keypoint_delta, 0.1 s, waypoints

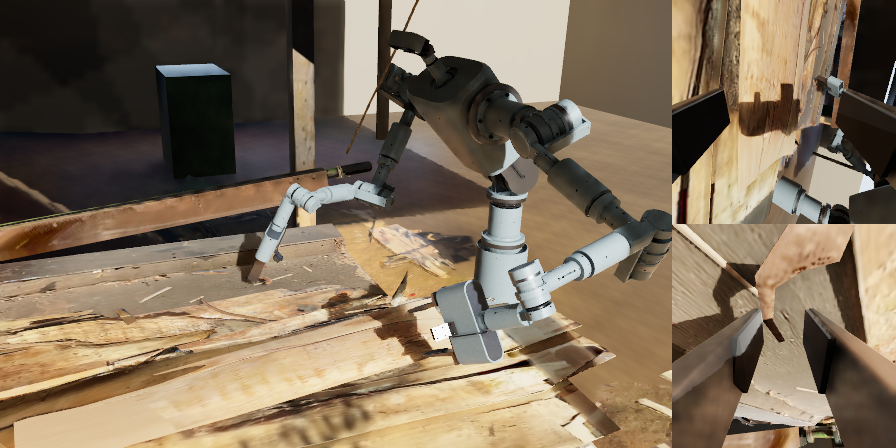R -254 861 1901, -42 90 6, -11 2 -99, 32. L 183 684 1224, -54 50 67, -32 -87 39, 88. Camera 906, 0 34 94, 100 0 0

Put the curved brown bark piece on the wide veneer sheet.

R573493415483499451520498463 L500500501499496501501504497
